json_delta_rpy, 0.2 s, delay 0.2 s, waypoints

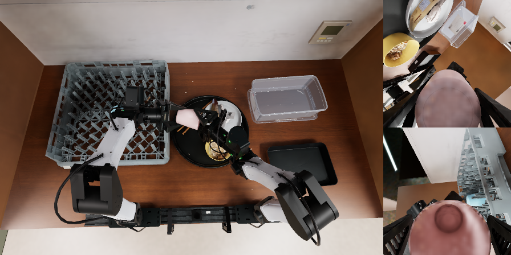R 345 -3 212, 70 71 -7, -11 1 -99, 91. L 354 55 210, 11 -92 -37, 71 -18 68, 62. Camera 34 29 919, 36 -1 -93, -3 -100 0

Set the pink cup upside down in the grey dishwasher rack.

{"right": {"position": {"x": -19.8, "y": -28.9, "z": 1.4}, "rotation": {"roll": 0.5, "pitch": 0.0, "yaw": -0.2}, "grip": 1.00}, "left": {"position": {"x": 3.1, "y": 8.4, "z": 2.0}, "rotation": {"roll": -0.6, "pitch": -0.4, "yaw": -0.4}, "grip": 0.23}}
